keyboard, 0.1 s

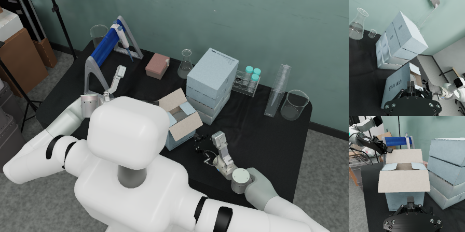R 89 1115 638, -57 15 81, 82 -1 58, 0. L -71 1031 740, 92 30 27, 40 -70 -59, 1. Camera 1255, 0 83 55, 100 0 0

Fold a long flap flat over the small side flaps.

R> a8 r2 w10 L> x1
